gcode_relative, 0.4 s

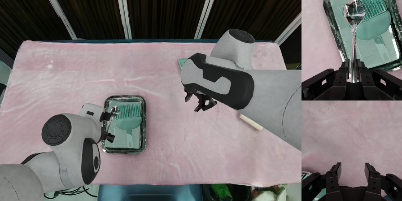R 496 -155 128, -17 20 -96, -76 -65 0, 43. L 372 187 95, 20 -7 -98, -28 -96 1, 13. Camera 204 -6 833, 39 2 -92, 3 -100 -1

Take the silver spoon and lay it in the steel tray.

T1 G91 G1 X7.6 Y-44.5 Z-1.4 A-1.5 B-1.4 C1.3 S43.6
T2 G91 G1 X-3.0 Y-4.9 Z-5.1 A-0.1 B-0.1 C7.5 S0.1
